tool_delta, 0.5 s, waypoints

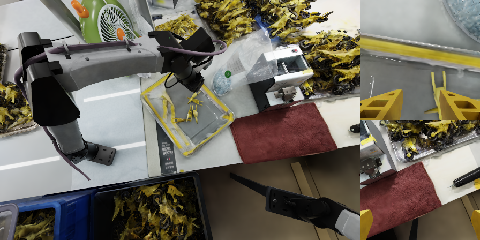R 479 237 93, 12 88 45, 97 -1 -23, 94. L 18 477 288, 24 94 25, 73 -1 -68, 34. Camera 540, -7 96 26, 100 7 0

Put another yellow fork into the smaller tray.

R500500500500500500501 L474527495500503498501
